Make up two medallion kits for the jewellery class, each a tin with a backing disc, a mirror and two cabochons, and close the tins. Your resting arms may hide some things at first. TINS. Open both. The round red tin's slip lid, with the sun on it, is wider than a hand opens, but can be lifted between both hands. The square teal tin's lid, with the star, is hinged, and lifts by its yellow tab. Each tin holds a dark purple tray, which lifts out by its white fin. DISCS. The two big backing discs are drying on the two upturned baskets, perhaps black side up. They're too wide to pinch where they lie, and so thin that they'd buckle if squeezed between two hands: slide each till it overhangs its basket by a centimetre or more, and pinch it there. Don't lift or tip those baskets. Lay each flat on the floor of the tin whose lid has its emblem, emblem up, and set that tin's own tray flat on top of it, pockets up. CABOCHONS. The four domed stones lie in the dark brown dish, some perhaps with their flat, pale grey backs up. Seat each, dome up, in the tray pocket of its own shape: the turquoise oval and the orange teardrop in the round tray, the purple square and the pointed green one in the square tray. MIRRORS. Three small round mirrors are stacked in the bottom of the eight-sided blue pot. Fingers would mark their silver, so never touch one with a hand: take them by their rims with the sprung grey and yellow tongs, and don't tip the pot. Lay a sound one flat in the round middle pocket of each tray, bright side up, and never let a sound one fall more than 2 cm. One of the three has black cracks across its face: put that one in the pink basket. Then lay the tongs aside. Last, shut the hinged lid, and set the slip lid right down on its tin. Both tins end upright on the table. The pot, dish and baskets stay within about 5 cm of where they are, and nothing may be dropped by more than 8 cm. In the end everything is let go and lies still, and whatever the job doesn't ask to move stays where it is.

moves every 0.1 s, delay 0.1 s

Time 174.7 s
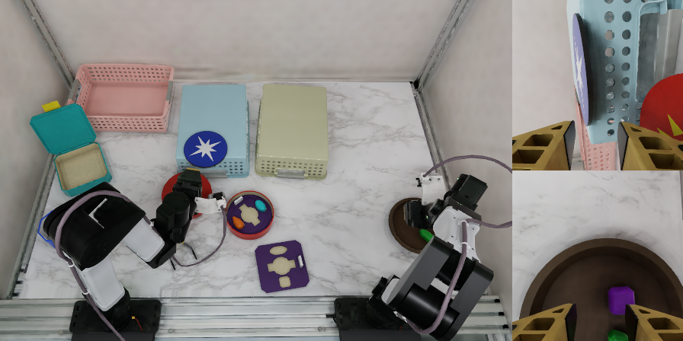C559 R608723355509585552599489500035 L467720380517529594489595472029

L506499518503501499500
L504499514503501499500
L503496509503502499500
L503497507503502499500
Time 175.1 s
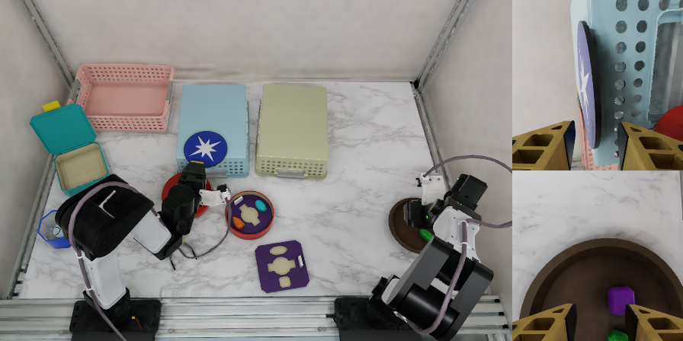C559 R608723355509585552599489500035 L468720385516528595491596473029

L503497505502502499500
L503497504502502499500
L503497504
L502497504
L502498504
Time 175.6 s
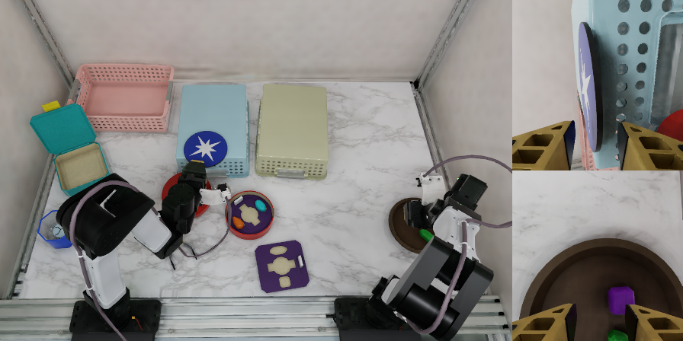C559 R608723355509585552599489500035 L469720386517527595491596474029

L502498503
L502499501
hold
hold
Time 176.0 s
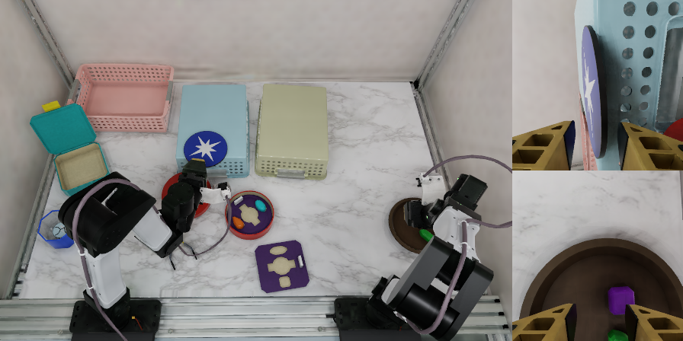C559 R608723355509585552599489500035 L469719387518526595491597475029

hold
hold
L499499500500500500486
L499498500501500500486
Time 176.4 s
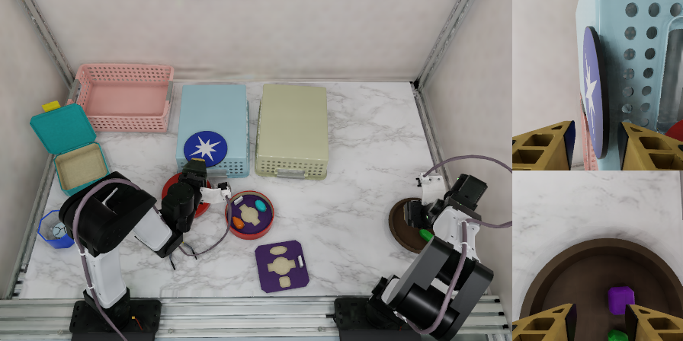C559 R608723355509585552599489500035 L469719387518526595491597476026

L499495500501500500476
L499492500502500499483
L499490499502499498495
L499491499
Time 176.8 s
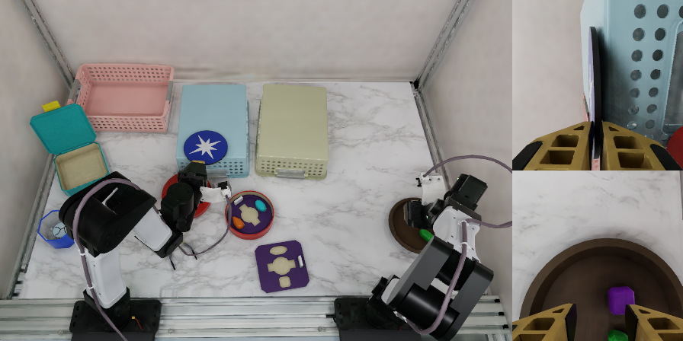C559 R608723355509585552599489500035 L470718387519523595492597478005

L498483499503499498500
L498474498505499496496
L498474498504500497497
L498475497503500498497
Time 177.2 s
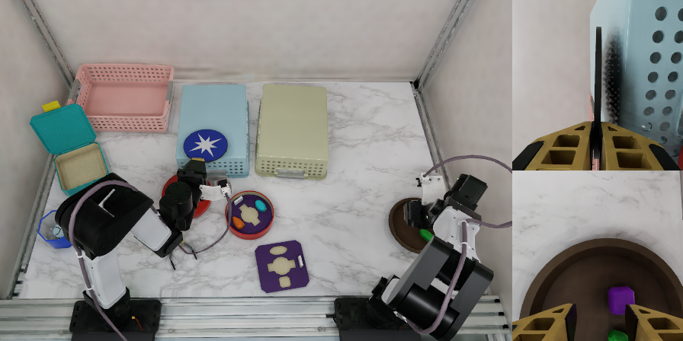C559 R608723355509585552599489500035 L470714387519520596494598481004

L493475496499499500497
L488476495496498503497
L466483495495494503497
L447494495495490504497
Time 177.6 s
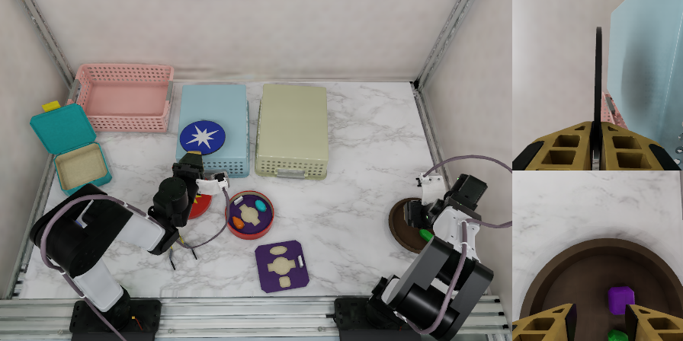C559 R608723355509585552599489500035 L468704387519516597497599485004

L432513493491487505497
L429527488487488506497
L433527487487490505497
L437524487487491503497
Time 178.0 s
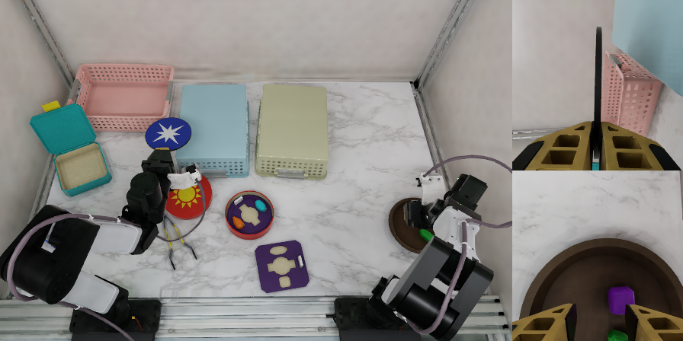C559 R608723355509585552599489500035 L445703388502520598498598480004

L439522487488492502497
L440521488488492501497
L439523488488491500497
L439524487488491499497
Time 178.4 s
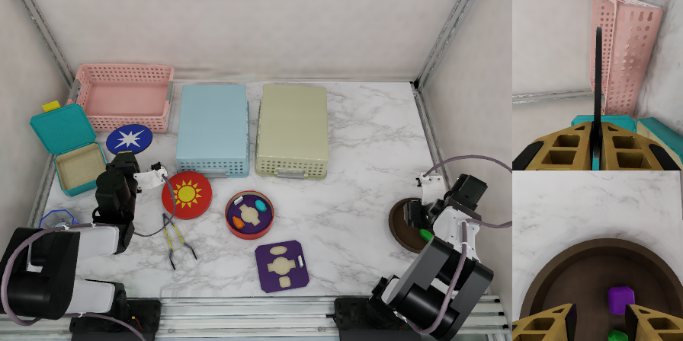C559 R608723355509585552599489500035 L421707386486528595501596472004

L437521488489489498497
L435518489491488497497
L443519493492489497497
L450520497493490497497
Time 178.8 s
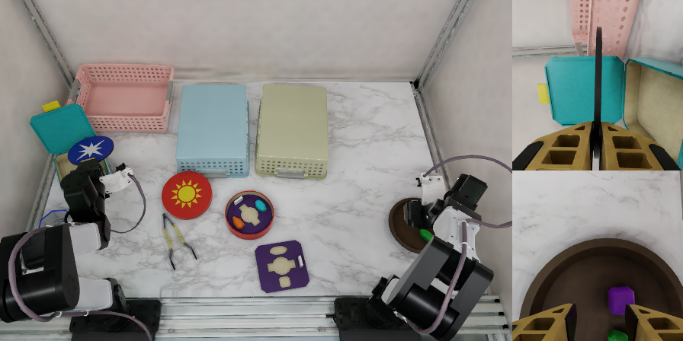C559 R608723355509585552599489500035 L396712382470536588508593465004

L474519499495495498497
L490515499497499499497
L500504501
L501496502
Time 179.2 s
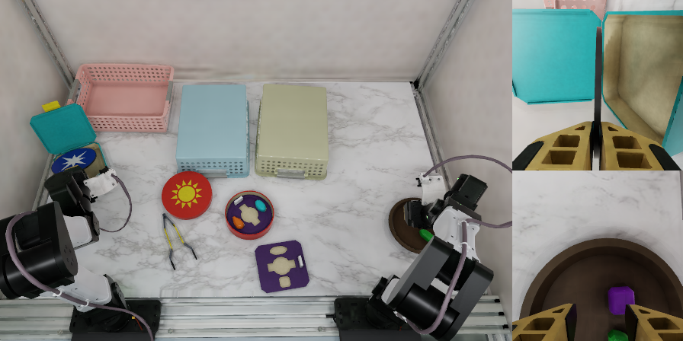C559 R608723355509585552599489500035 L385721381464544582514590458004

L502494502
L501495501
L501496501
L501497500
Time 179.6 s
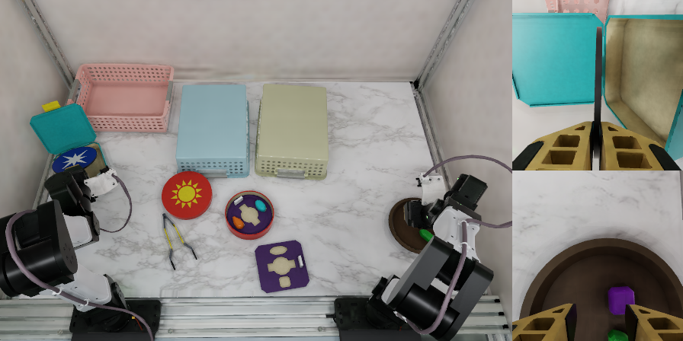C559 R608723355509585552599489500035 L386720381465543583513590459004

hold
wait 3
L499500502497500498497
L498500505494500497497
L498503505494500497497
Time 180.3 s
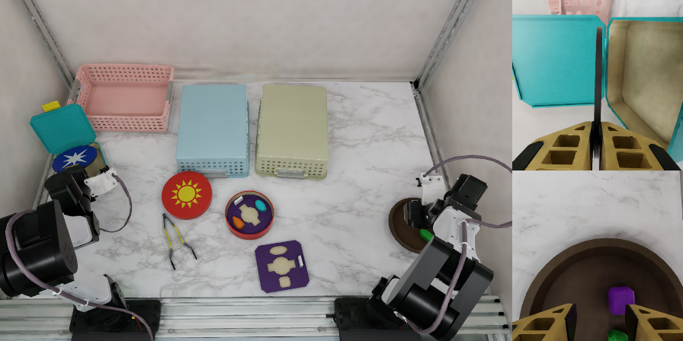C559 R608723355509585552599489500035 L386720382466543584513590459004

L498504504494499497497
L500509500494499497497
L500512500494499497497
L500511501494499497497
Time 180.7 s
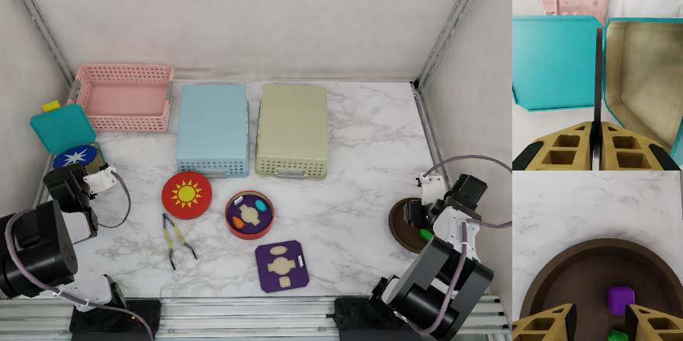C559 R608723355509585552599489500035 L385720383466545582514589457004

L499512501494499497497
L499515501494499497497
L499518501493499497497
L500516500494499497497
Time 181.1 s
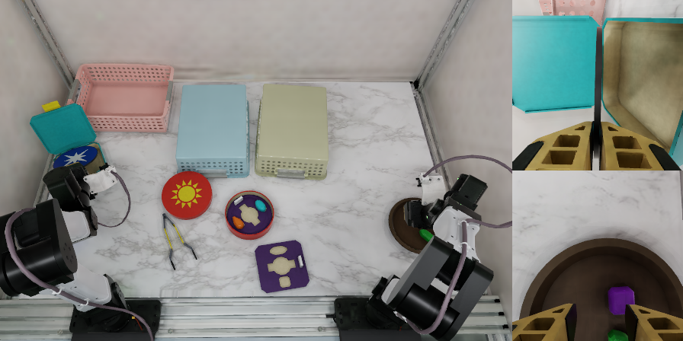C559 R608723355509585552599489500035 L385721383466547582514588455004

L499510501495499498497
L499507501496499498497
L499507501496499498497
L499507501496499498497
L499507501496499498497
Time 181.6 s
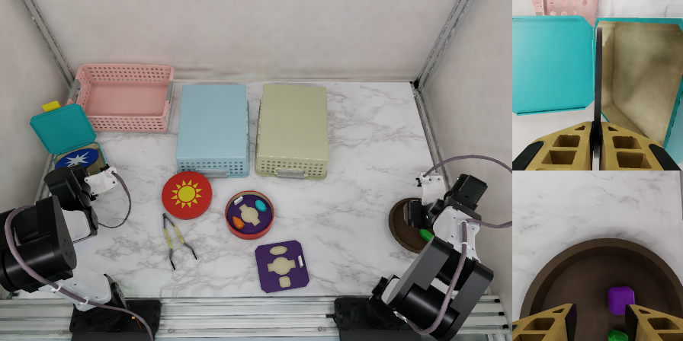C559 R608723355509585552599489500035 L385723383467548581515588454004

L500507500496499498497
L500508498497499498497
L500506498
L499504498
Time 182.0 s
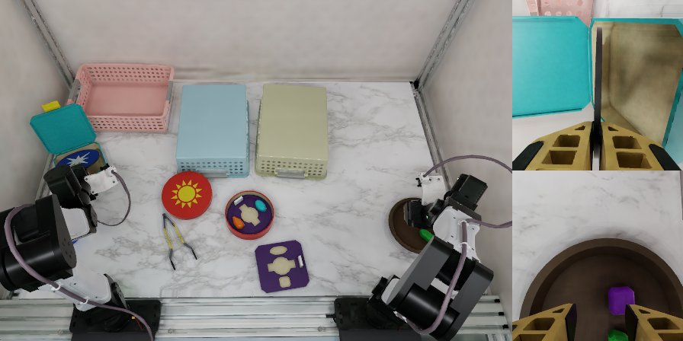C559 R608723355509585552599489500035 L385724383467551580516586452004

hold
hold
hold
L498499500
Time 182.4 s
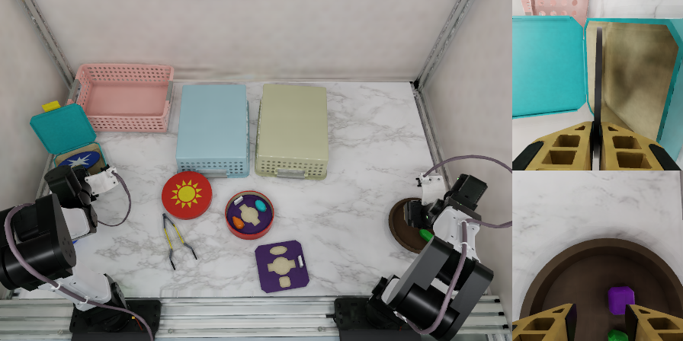C559 R608723355509585552599489500035 L385725383468552579517586451004

L496499501
L496499501
L496498501
L497497501
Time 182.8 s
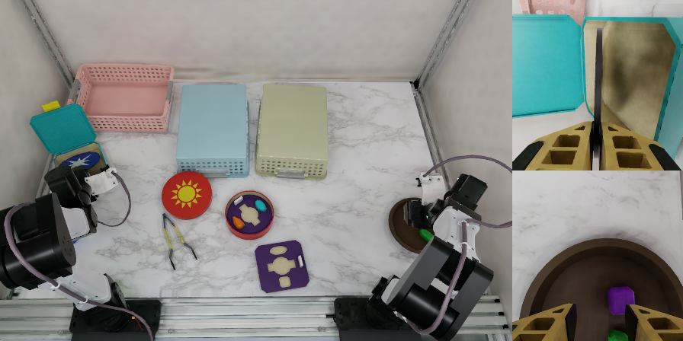C559 R608723355509585552599489500035 L385726383468552579517585451004

L498496502
L498496502
L498496502
L498497501
L499497501
L499498501
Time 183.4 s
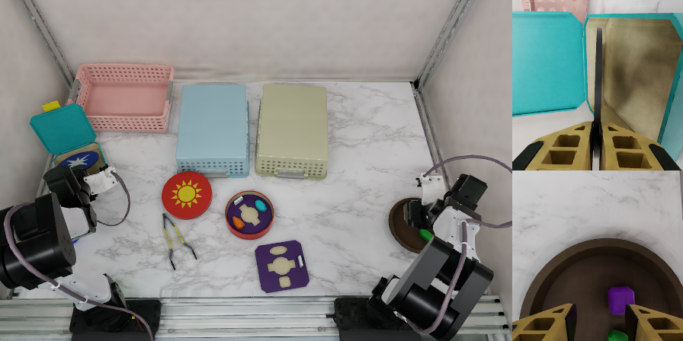C559 R608723355509585552599489500035 L384725383467552579518585451004

L500498501
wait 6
L503499501
L506499501
L505499501
L504499501
L503499500
L503499500
L503499500
L503499500
L503499500
L502499500
hold
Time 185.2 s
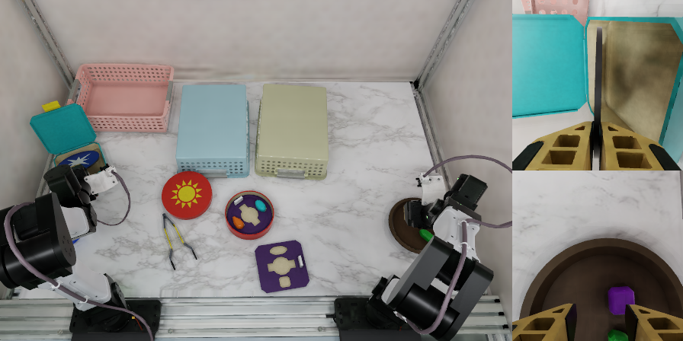C559 R608723355509585552599489500035 L385725383468552579517586451004

L499499498
L499499498
L499499499
L499499499
hold
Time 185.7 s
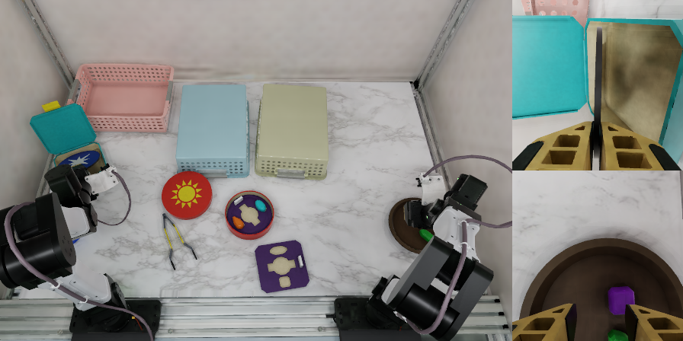C559 R608723355509585552599489500035 L385725383467552579517585451004

hold
hold
hold
hold
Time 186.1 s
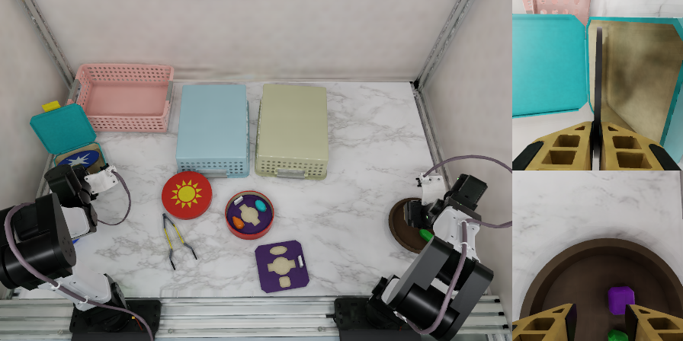C559 R608723355509585552599489500035 L385725383467551579517586451004

L499502498
L498503496
L498506496498500500497
L498508498
L498508501498500500497
L497509503
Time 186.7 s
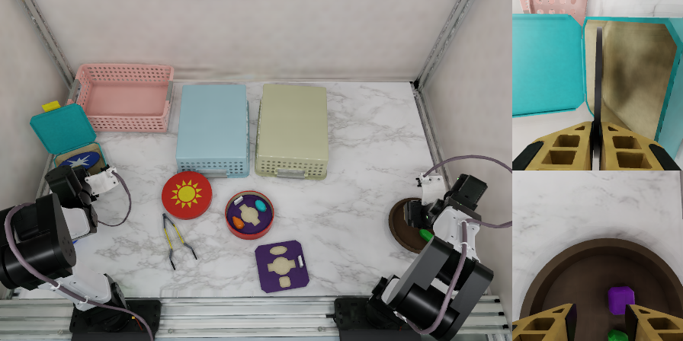C559 R608723355509585552599489500035 L385725383467552579518585451004

L497509504
L496509505497500499497
L495507505498500500514
L495505505499500500510
L496505505499500500507
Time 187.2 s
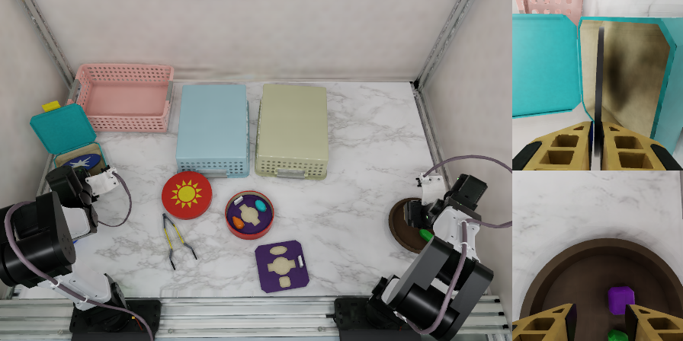C559 R608723355509585552599489500035 L385727383467553578518585450010

L496504505
L496504505
L496504505
L497503505
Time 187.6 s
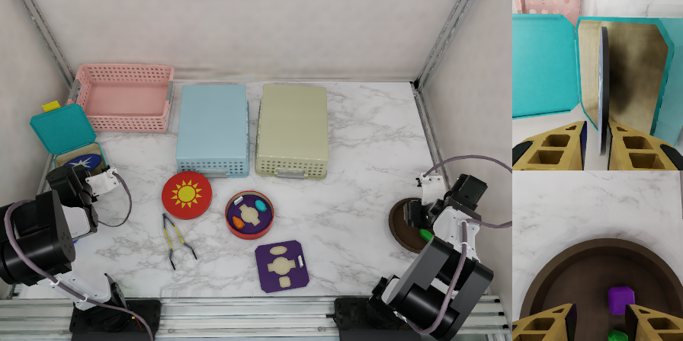C559 R608723355509585552599489500035 L385727383468554578518584449014

L498500504
L500497499
L502496494
L504494488501500501500
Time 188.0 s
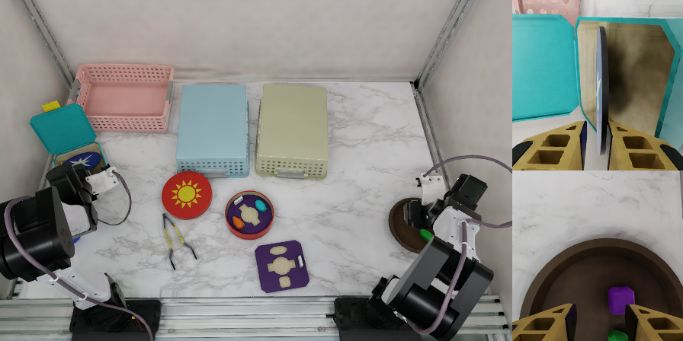C559 R608723355509585552599489500035 L385728384468554578518584449014

L507491482502500501500
L509483476505500503500
L510476474507500504500
L507481481505500503500
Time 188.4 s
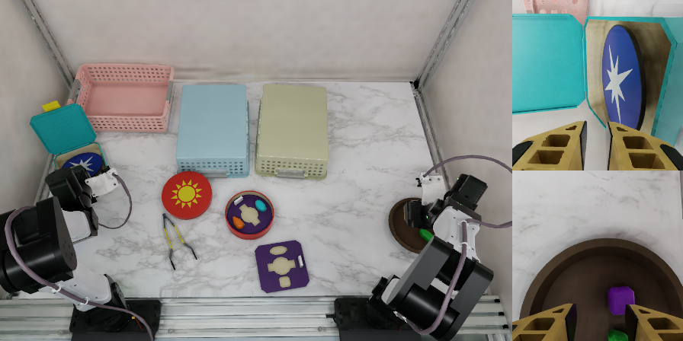C559 R608723355509585552599489500035 L386724381467550580517587453013

L504491488503500502500
L503504491
L503509491497500499500
L503509491497500499500
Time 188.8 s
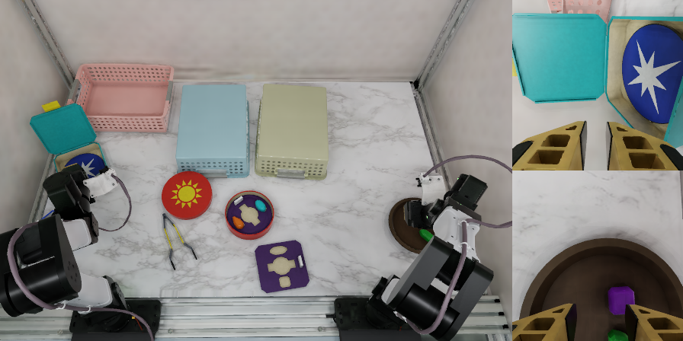C559 R608723355509585552599489500035 L387718379465544583514590458013

L502509491497500499500
L502507492
L501504494
L501501497
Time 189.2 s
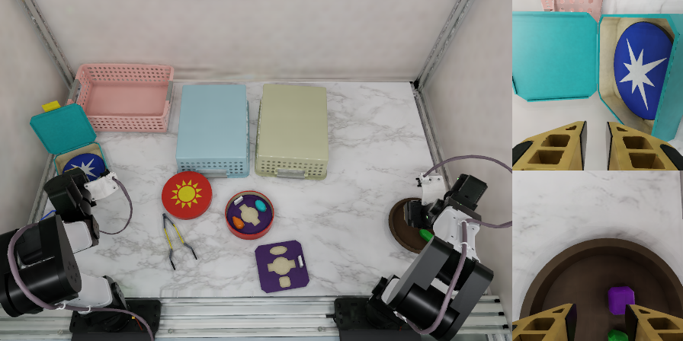C559 R608723355509585552599489500035 L387720377465546582515589457013

L501502498
L501503499
L501503499
L501503499
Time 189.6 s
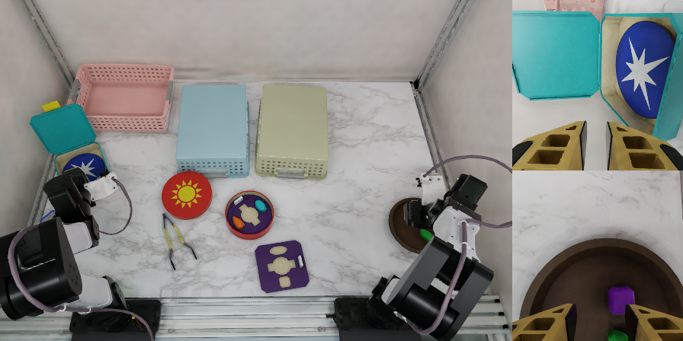C559 R608723355509585552599489500035 L387719377465545582515589457013

L501502499
hold
hold
hold
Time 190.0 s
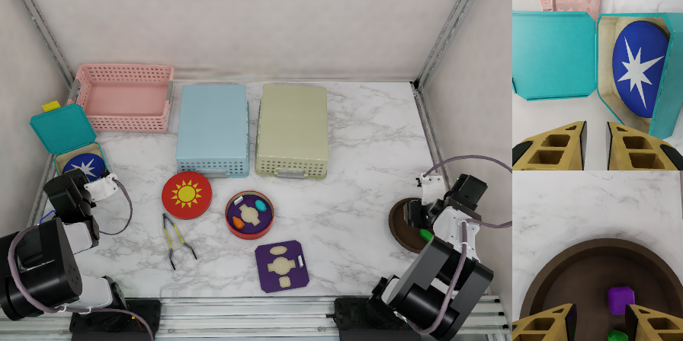C559 R608723355509585552599489500035 L387720377466546582515589456013

hold
R506501499499498499500
R513503498497497498500
R517504497496496497500
R520504499496495496500
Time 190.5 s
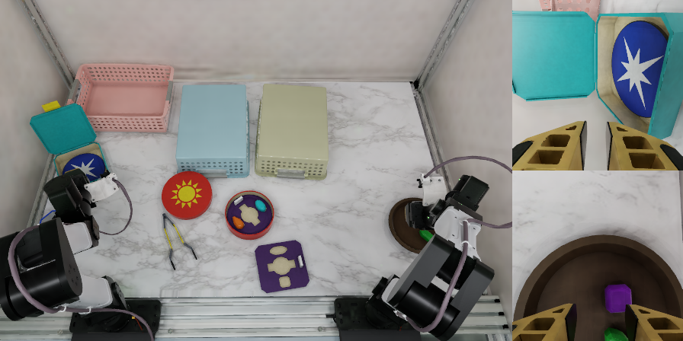C559 R609724354509585551599489501035 L387720377466547582515588456013

R514507501496495498500
R509512501495496501500
R505516502494497504500
R504517503494498505500
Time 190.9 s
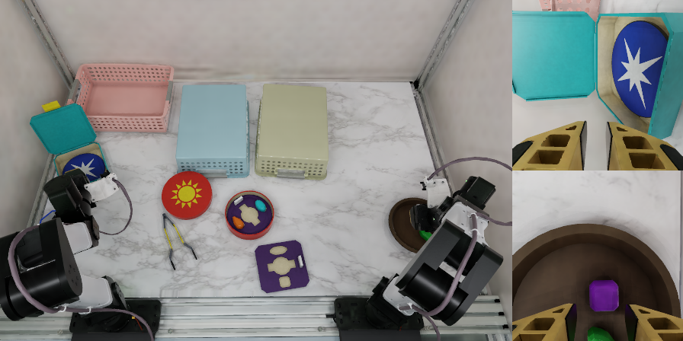C559 R613728354508588546599489504035 L387720377466547582515588456013

R504513504495498504500
R504510503496498503500
R503505503
R503502503
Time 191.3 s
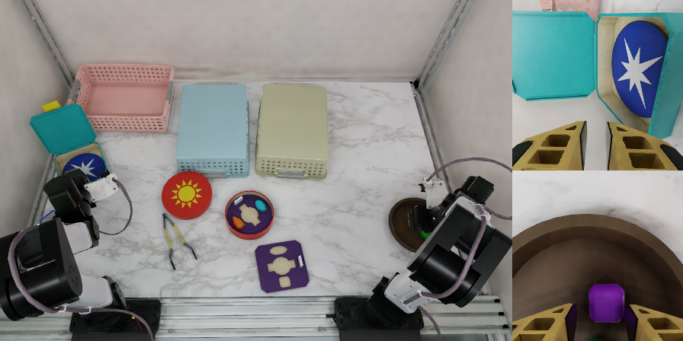C559 R613733354503591541600494505035 L387720377466547582515588456013

R502500502
R502500502
R502500502
R502500502
R502500502
hold
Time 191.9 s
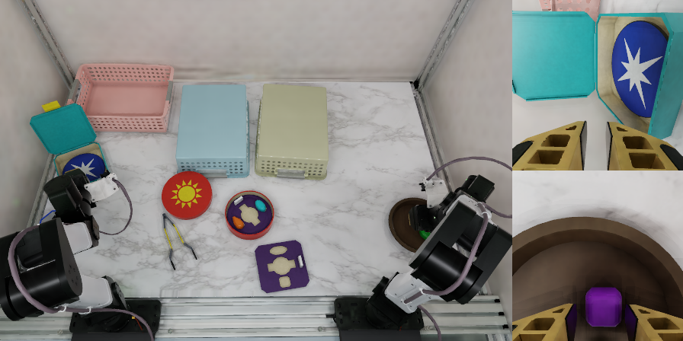C559 R614733355503591541600494506035 L387720377466547582515588456013

hold
hold
R499501498
R499501499
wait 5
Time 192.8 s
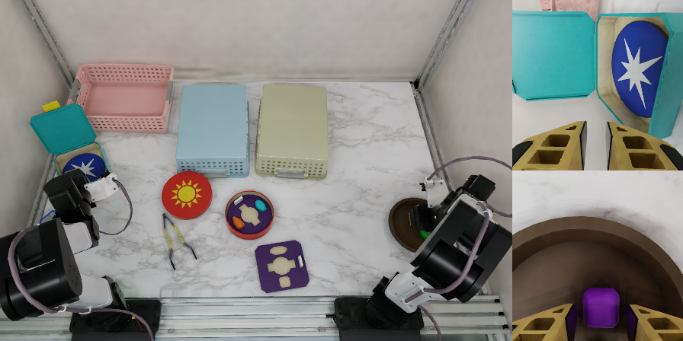C559 R614733354503591540600494507035 L387720377466547582515588456013

R499500500501500500466
R499500500501500500466
R499500500500500500477
R499500500500500500477
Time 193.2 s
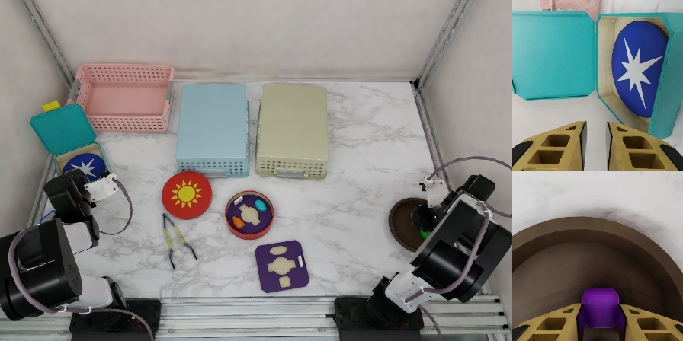C559 R614733355502591541600494507024 L387720377466547582515588456013

R500500500500500500477
R500496500502500499490
R499492500503500498490
R500485500505500496490
R500479499507500494490
R498478498508501493490
R496481495507501494490
R474489503504492497490
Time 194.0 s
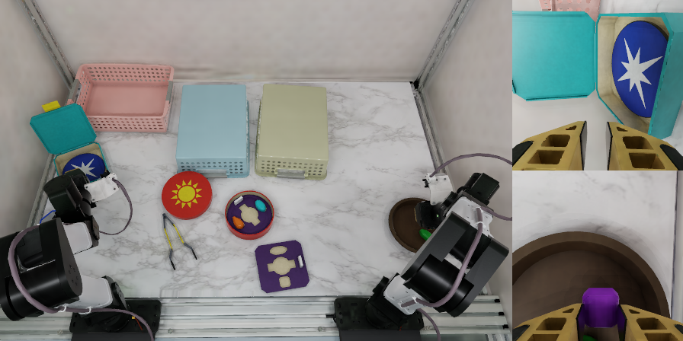C559 R615726355508588548599487506024 L387720377466546582515588456013

R453495513501483498490
R433500516499476500490
R428503511498474500490
R431503502499476500490
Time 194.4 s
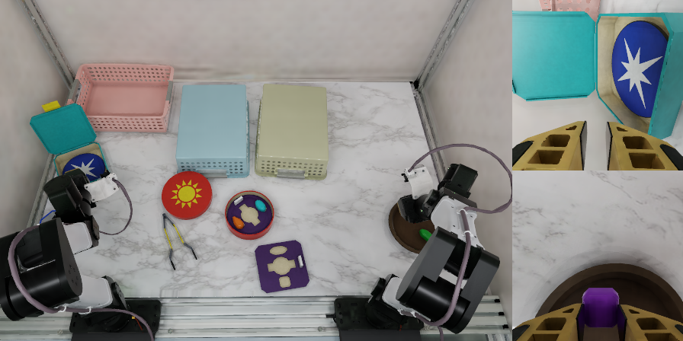C559 R599723360500586551595485526024 L387720377466546582515588456013

R434502498499477500490
R435502492499477499490
R436502489499477499490
R438503482499477499490
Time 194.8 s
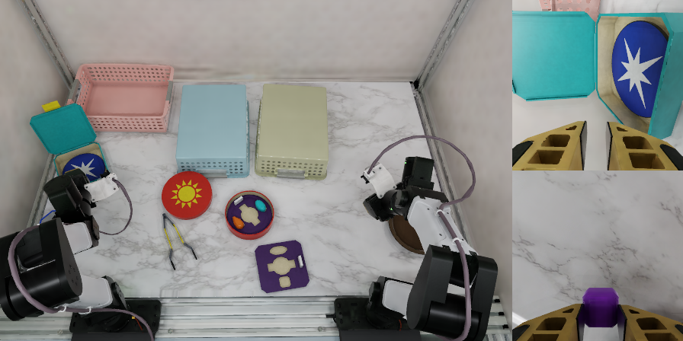C559 R576723361483586549582485555024 L387720377466546582515588456013

R441504479498478499490
R445504473498479498490
R448504470499479498490
R453504465499479498490
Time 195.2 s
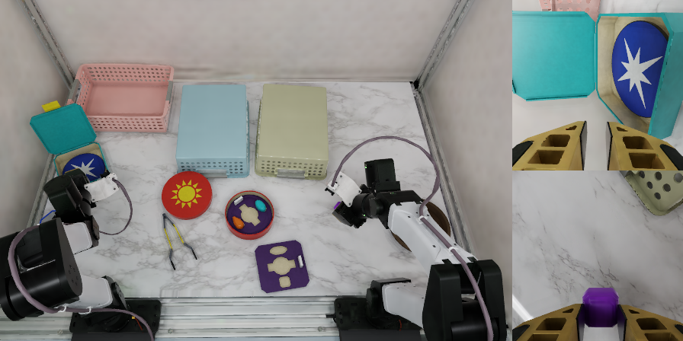C559 R554723354469586541561485578024 L387720377466546582515588456013

R456504462500479498490
R460505459500479497490
R463506456500479497490
R469506454500479497490
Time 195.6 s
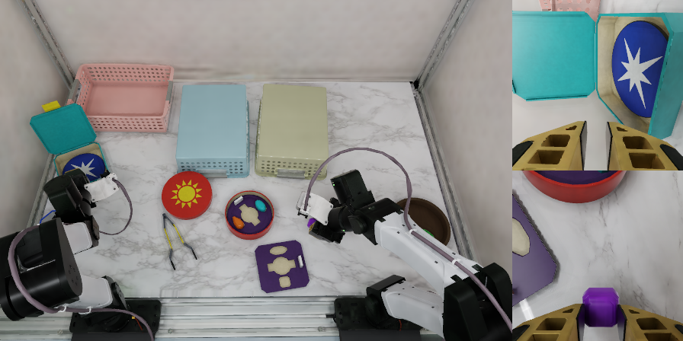C559 R536723341457586529534485593024 L387720377466546582515588456013

R473506453500479497490
R478505451501479497490
R480505451501479498490
R486509455502482498490
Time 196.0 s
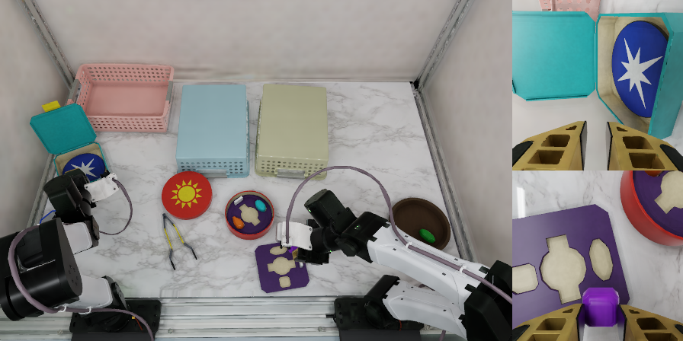C559 R524723324451586515504485599024 L387720377466546582515588456013

R491513460502484498490
R498515477502492498490
R501512493
R501507504503504500490
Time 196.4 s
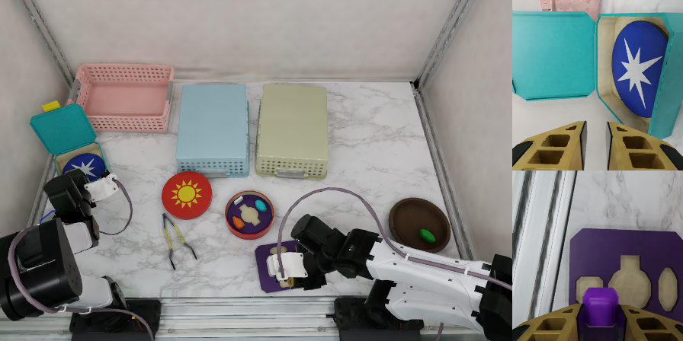C559 R521726310451587503482487598024 L387720377466546582515588456013

R499503507504504501490
R499502508504504501490
R499502507503504501490
R499502507503504501490
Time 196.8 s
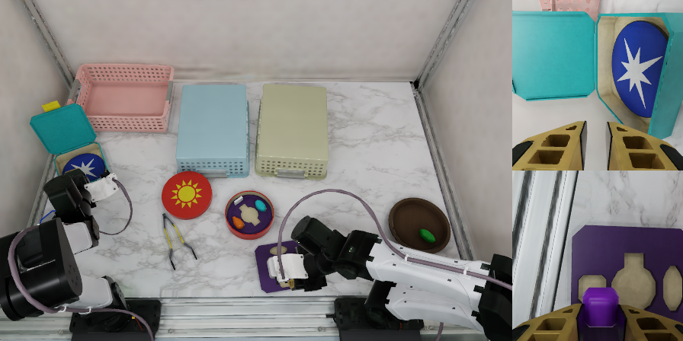C559 R522727310451587503483487598024 L387720377466546582515588456013

R499502507503504501490
R500502506503503501490
R500501504502502501490
R500500503
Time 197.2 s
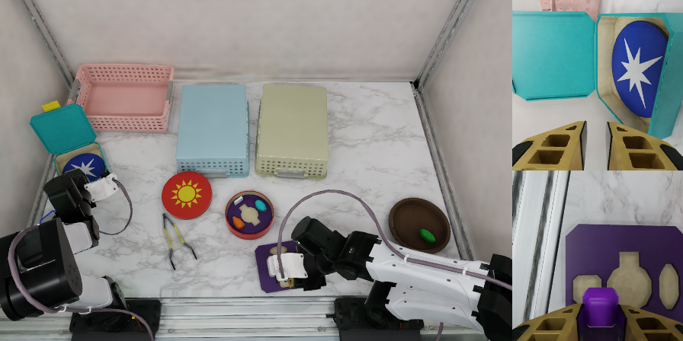C559 R522728311451587505485485598024 L387720377466546582515588456013

R499498502
R499498501
hold
hold
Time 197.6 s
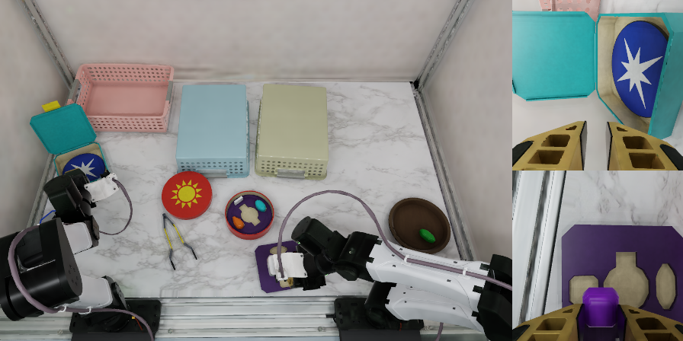C559 R521728312450587507486484598024 L387720377466546582515588456013

hold
hold
R496502497501499501490
R493504496501498503490
R492507495501498503490
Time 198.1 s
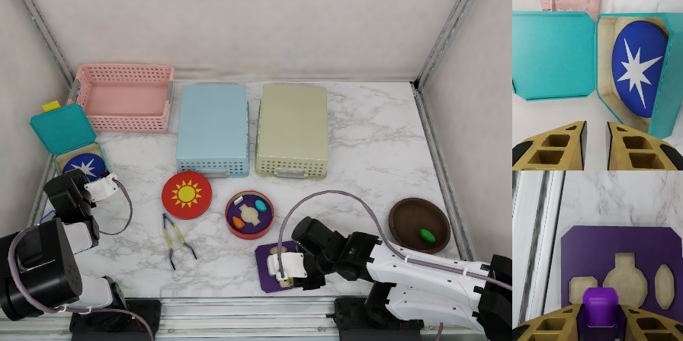C559 R521728311450586507486484598024 L387720377466546582515588456013

R491508495
R494510496499499500490
R498513497497500496490
R502513498497500495490
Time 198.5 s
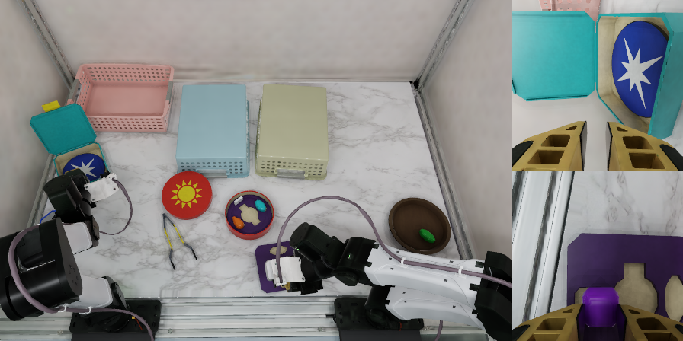C559 R520730310448585506484484597024 L387720377466546582515588456013

R503511498497500496490
R501506498
R501505498
R501504498
